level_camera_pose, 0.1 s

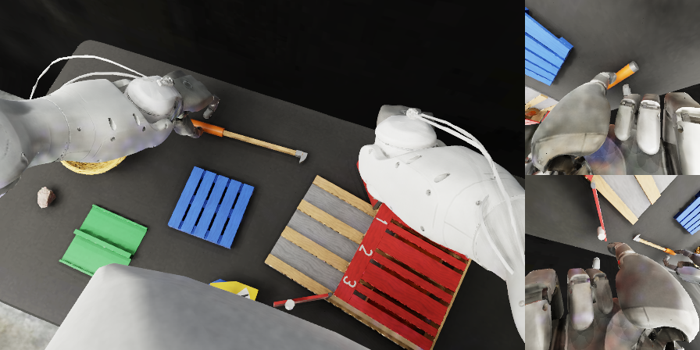R 210 721 333, 0 100 1, -61 0 -79, 30, tips -44 -78 195, -43 -117 194, -21 -78 98, -2 -81 93, 17 -87 81. L -127 818 435, -1 100 0, 31 0 95, 25, tips -43 83 194, -43 116 193, -19 78 100, 0 81 94, 19 84 83. Camera 842, 0 93 36, 100 0 0
R552680333500600501439500421030t500500500i500500500m500500500r500500500l500500500 L468705359499600500531500595025t500500500i500500500m500500500r500500500l500500500

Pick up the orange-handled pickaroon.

R552680333500600501439500421031 L468707358499600500531500595026
